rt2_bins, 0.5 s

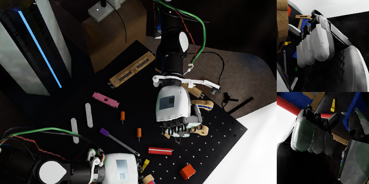R 518 -141 70, -31 41 -86, -79 -62 -1, 18, tips 39 93 69, 39 50 73, 24 75 5, 40 72 -8, 55 70 -20. L 586 63 133, 39 -7 -92, 42 -87 24, 15, tips 19 -92 79, 18 -50 80, 14 -73 18, 31 -73 7, 48 -74 -3. Camera 647 -201 913, -28 30 -91, 73 68 0

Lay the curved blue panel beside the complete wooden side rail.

0 125 130 117 127 127 128 188 128 128 128 128 128 128 128 128 128 128 128 128 128 128 128 128 128 128 128 128 128 255 128 128 128 128 128 128 128 128 128 128 128 128 128 128 128
